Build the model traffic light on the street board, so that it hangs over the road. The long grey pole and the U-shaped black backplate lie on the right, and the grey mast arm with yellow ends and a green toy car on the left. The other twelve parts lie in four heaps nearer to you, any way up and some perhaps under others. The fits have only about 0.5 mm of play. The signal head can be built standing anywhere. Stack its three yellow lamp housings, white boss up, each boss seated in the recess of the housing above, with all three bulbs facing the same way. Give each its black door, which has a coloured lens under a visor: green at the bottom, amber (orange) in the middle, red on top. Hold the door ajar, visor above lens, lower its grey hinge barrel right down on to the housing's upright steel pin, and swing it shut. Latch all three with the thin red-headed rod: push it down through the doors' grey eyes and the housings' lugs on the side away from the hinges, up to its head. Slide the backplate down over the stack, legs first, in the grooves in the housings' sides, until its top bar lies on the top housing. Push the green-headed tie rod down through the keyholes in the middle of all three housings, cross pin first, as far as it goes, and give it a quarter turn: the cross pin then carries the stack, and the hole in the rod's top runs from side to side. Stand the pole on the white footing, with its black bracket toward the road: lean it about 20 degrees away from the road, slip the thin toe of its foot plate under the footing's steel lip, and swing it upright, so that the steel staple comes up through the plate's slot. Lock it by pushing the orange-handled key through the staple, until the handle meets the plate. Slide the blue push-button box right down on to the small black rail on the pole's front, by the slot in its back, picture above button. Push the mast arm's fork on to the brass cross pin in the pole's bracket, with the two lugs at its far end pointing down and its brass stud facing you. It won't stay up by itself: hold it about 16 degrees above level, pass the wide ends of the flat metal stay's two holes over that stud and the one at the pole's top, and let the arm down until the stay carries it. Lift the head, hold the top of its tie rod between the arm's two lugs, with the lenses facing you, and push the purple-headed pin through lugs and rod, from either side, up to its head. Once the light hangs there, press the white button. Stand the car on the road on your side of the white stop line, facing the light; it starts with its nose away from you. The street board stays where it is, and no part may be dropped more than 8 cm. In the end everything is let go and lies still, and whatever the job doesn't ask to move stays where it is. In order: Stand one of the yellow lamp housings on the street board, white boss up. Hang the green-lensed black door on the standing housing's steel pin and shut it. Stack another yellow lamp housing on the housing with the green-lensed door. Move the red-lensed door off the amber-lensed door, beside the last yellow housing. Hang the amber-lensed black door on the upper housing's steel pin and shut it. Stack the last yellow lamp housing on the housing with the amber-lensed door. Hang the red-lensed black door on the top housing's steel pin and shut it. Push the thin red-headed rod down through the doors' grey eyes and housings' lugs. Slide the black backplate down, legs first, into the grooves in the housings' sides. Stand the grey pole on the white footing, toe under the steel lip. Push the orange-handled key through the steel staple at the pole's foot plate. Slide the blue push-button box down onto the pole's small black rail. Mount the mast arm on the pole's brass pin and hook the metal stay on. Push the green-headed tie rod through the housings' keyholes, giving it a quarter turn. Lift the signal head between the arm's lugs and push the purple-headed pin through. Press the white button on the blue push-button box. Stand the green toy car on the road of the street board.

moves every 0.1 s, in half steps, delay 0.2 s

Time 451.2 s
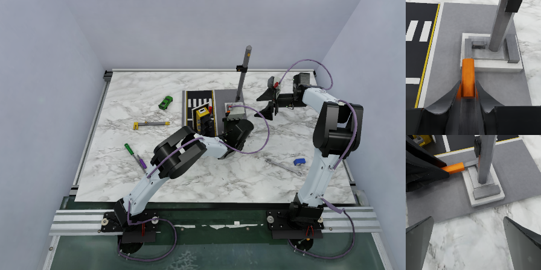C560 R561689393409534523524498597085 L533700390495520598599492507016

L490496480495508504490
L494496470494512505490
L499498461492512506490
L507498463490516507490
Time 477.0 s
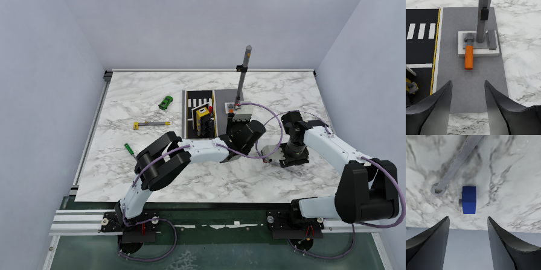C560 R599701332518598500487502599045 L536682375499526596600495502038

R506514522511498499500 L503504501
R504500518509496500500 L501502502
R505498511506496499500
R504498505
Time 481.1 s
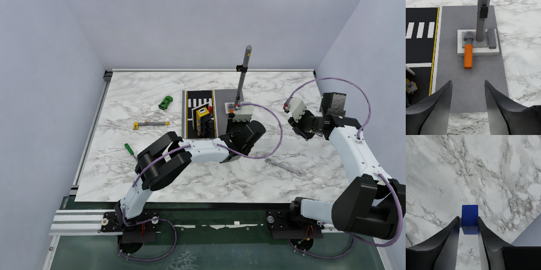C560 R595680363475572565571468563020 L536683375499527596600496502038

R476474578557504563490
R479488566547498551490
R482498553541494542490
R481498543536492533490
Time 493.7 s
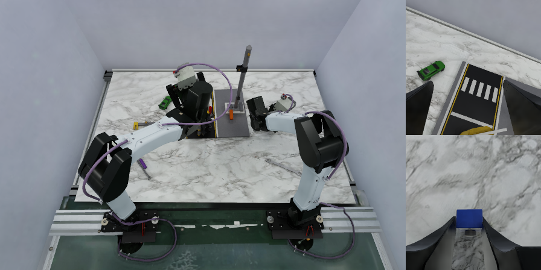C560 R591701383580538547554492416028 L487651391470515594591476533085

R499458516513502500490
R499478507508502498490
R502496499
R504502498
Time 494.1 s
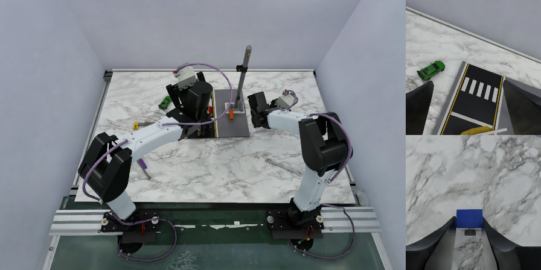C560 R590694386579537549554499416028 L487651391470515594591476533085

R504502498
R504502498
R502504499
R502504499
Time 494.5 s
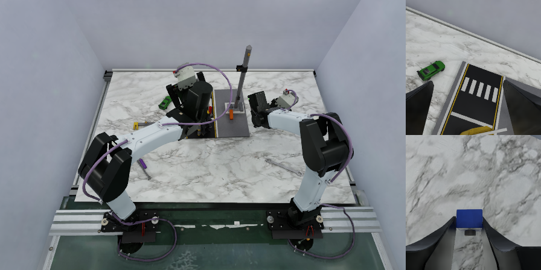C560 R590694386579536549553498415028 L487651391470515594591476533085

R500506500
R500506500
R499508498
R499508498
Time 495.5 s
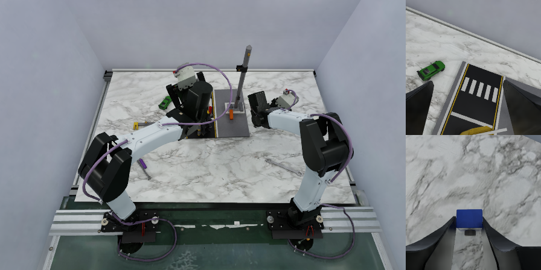C560 R590693386580535549553498415028 L487651391471515595592476532085

R358422529479416521490 L650476598522594431500
R330388538495402522490 L640458592524600430500
R319374544506396522490 L634434579529602431500
R330388545515400517490 L615424549531606436500
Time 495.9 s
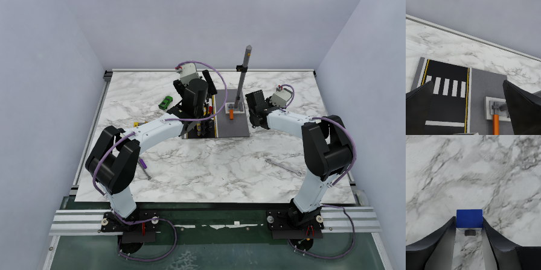C560 R577689386562545564574491434028 L503657404509516598589454499085

R341406539519406511490 L600418527535608443500
R354424533523410507490 L572432498534610455500
R358432524526414503490 L550442480533610464500
R371450518525420501490 L521464456532610475500
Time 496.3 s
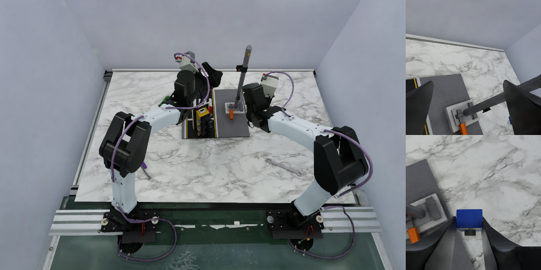C560 R557677392530544585595498468028 L514656413553501585565435460085

R381464516522428500490 L500480440534610483500
R420476528514452502490 L473506431531602496500
R454490538506474504490 L453528432529592504500
R471498532502484504490 L443534456521564506500
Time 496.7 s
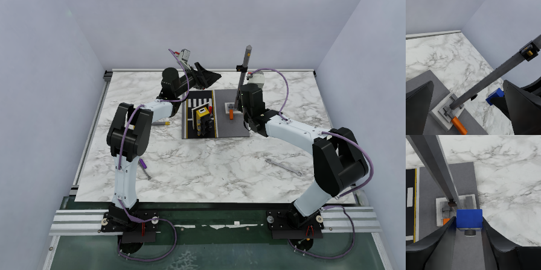C560 R545674394505538593600498495028 L513658411584487552532434432085

R475490526503488505490 L442534486513538505500
R477476516506488508490 L461516497510520502500
R477468513508488507490 L481496498509512500500
R477468513508488507490 L495482498509508500500
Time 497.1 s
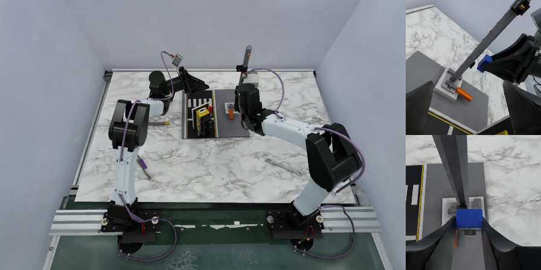C560 R543678396504540592600496498028 L504667408594488531517438423085

R479468512508488507490 L500476500509506500500
R481470511508490507490 L499478503506504499500
R485474510505492506490 L498480505506502499500
R490482507504496505490 L498484505
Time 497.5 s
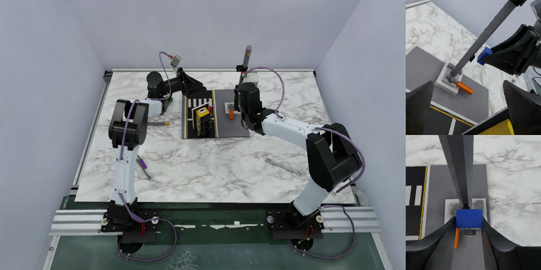C560 R542676397500539592600497501028 L504667407595487527514439422085

R495486503 L497492504
R500494500
L497502504
R504498498 L497502504
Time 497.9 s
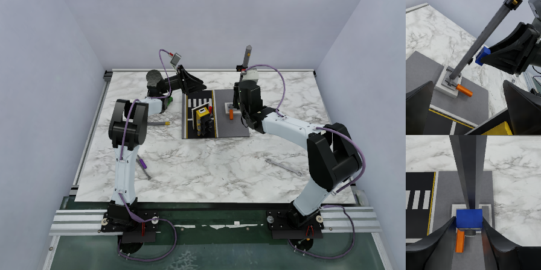C560 R540674398497537593600499503028 L504664407596487526513441420085

R504498498 L497502504
R504498498 L497502504
L497502504
L499502503
hold
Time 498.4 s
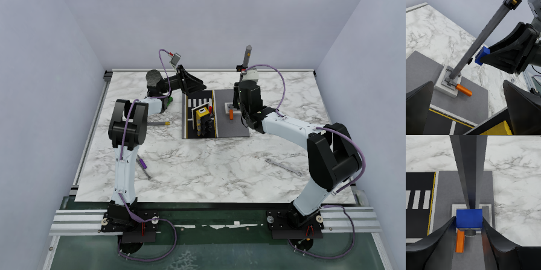C560 R540674398497537593600499503028 L504664407596486526513441420085

L500504500
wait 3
R504500503
R504500509501502502490
R505504515
R503502514
R497502512
R491504509
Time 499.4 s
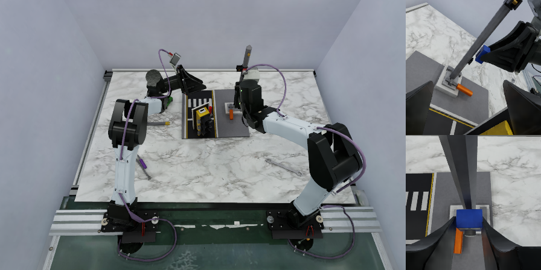C560 R542674399499537593600499502028 L504664407596487526513441420085

R489504510
R489504510
R490504507
R491510504
R494518501
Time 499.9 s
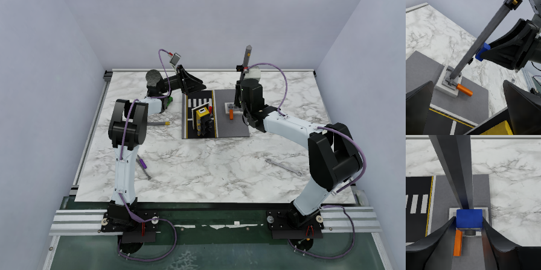C560 R542672400499535594600500501028 L504664407596487526513441420085

R496520500
R497512499
R497504499
hold
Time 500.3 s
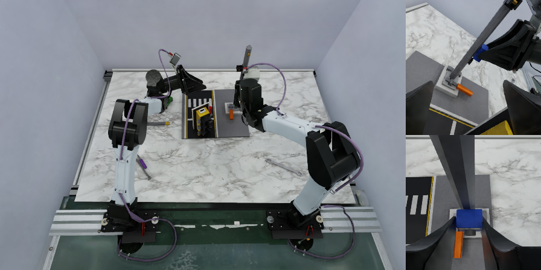C560 R541675400499537593600500502028 L504664407596487526513441420085

hold
R497500499
R494500496501498502490
R495500498
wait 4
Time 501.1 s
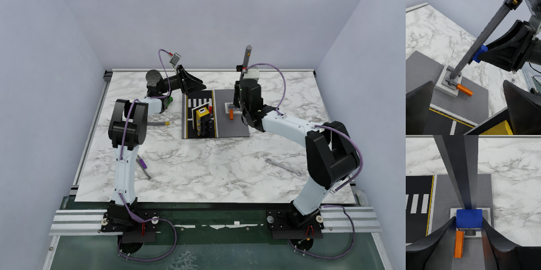C560 R541675400498537593600500502028 L504665407596487526513441420085

hold
hold
hold
hold
hold
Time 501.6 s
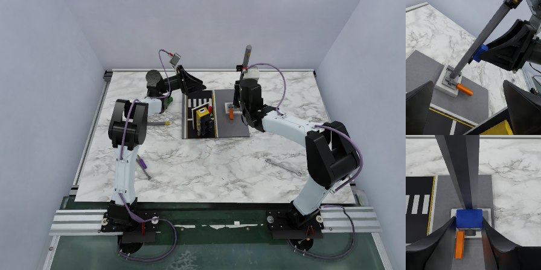C560 R541674400498536593600501502028 L504665407596487526513441420085

R501504497
R501504497
R501506497
R502508499502502499490
R501512497
R501516497
R503522496499500498490
R503526496
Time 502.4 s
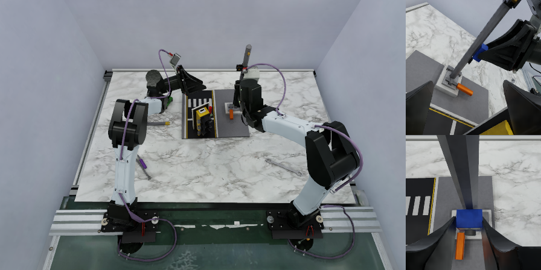C560 R541674400497535594600501502028 L504665407596487526513441420085

R503526496
R503524496
R503522496494500496490
R503522496494500496490
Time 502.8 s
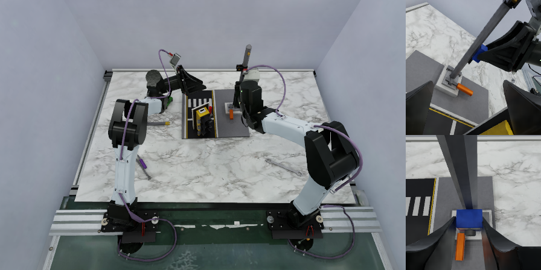C560 R541675400497534594600502502028 L504665407596487526513441420085

R503522496494500496490
R503522496494500496490
R503520496494500496490
R503516496
R503514496
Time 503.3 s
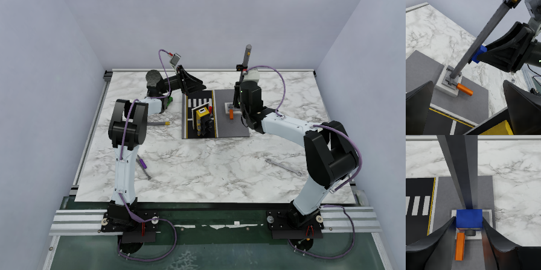C560 R541676400497534594600501502028 L504665407596487526513441420085

R501514497
R500514496
R500514496
R503514496
R503514496
R501512497
R501512497
R501512497
R501512497
R501512497
R501508497500500500490
R499502498
R501506497
R500508496
R502512495
R502516495
R502520495
R502524495
R501524493
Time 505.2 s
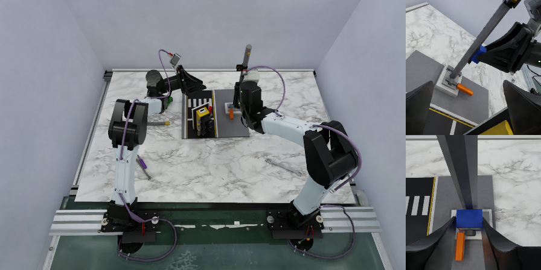C560 R541676400497534594600502502028 L504665407596487526513441420085

R502524495
R502524495
R502524495
R502524495
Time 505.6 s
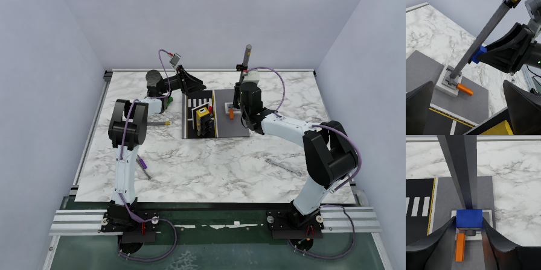C560 R541676400498533594600502502028 L504665407596487526513441420085

R502522495
R502524495
R502524495
R502524495
R502522495
R502524495
R502524495
R502524495
R502524495
R502524495
R502514495
R500506496
R501510493
R503514492
R501514493
R501514493
R500514491
R501514493
R501514493
R501516493
R501518493
R501518493
R501520493
R501522493
R501524493
R500526491
R501526493
R501526493
R501526493495500498490
R503526492495500498490
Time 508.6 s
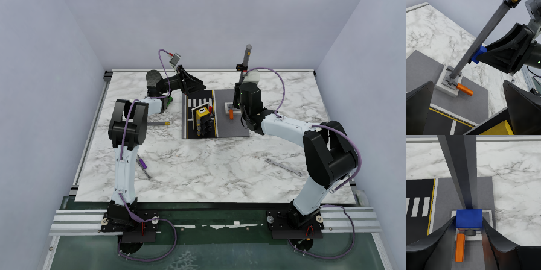C560 R541676400498533595600502502028 L504665407596487526513441420085

R503526492495500498490
R501526493495498498490
R501526493493498499490
R500526491493498499490
R501526493495500498490
R503526492495500498490
R503526492495500498490
R503526492495500498490
R503526492495500498490
R503526492495500498490
R501526493493498499490
R505520491493500499490
R507514492493500499490
R512516492493500499490
R514516491493500499490
R511516490493500499490
R511516490493500499490
R504516489493500499490
R497516488493500499490
R492518488493500499490
R488518488493500499490
R491518491493500499490
R491518491493500499490
R497520493493500499490
R502520495493500499490
R504522494493500499490
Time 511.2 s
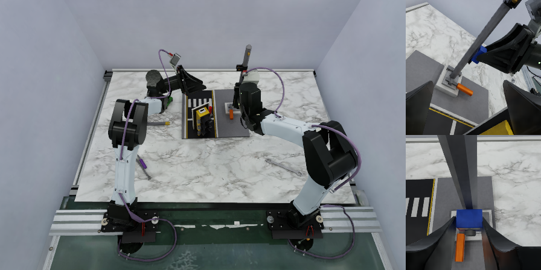C560 R541676400498532595600502501028 L504665407596487526513441420085

R506524495493500499490
R506524495493500499490
R504524494493498499490
R501524493493498499490
R501524493493498499490
R501524493493498499490
R501524493493498499490
R501524493493498499490
R501524493493498499490
R501524493493498499490
R501524493493498499490
R500524491493498499490
R501524493493498499490
R501524493493498499490
R501524493493498499490
R501524493493498499490
R501514493
R500506496496498500490
R500506496495498498490
R500506496493498499490
R500506496493498499490
R500506496490498498490
R499490498
R501482497496498502490
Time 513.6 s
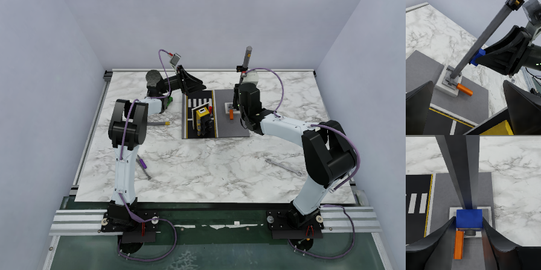C560 R541679400499536593600500501028 L504665407596487526513441420085

R501482497
R501480497496498502490
R499476498
R498470501502500504490
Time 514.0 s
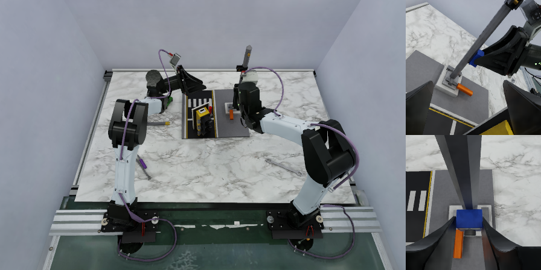C560 R541679400498538592600500502028 L504665407596487526513441420085

R498470501
R501470502506500504490
R501470502506500504490
R501470502508502503490
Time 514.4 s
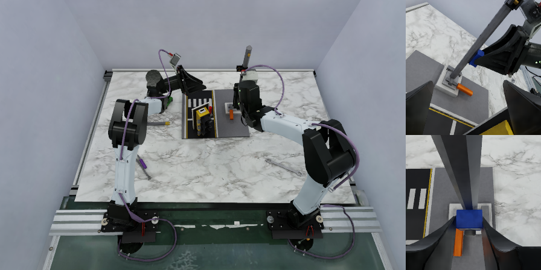C560 R541679400498540591600500503028 L504665407596487526513441420085

R499470503508502503490
R499470503508502503490
R502472504506500504490
R502472504506500504490
R502472504506500504490
R496472502506500504490
R497472504508500503490
R498474505508500503490
R501474506508502503490
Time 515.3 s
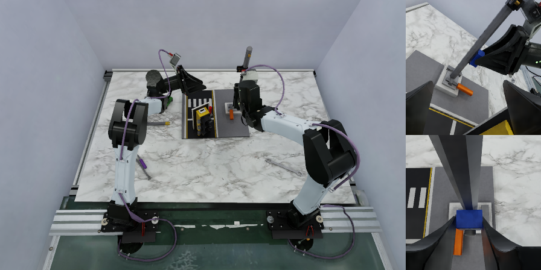C560 R541679399497541591600500503028 L504665407596487526513441420085

R501474506508502503490
R500474504508502503490
R501474506508502503490
R501474506508502503490
R502476508508502503490
R499476507508502503490
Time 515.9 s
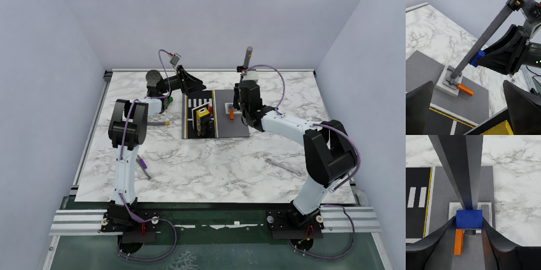C560 R541679399497541591600500503028 L504665407596487526513441420085

R500476509508502503490
R499478507508502503490
R500492509
R497528508
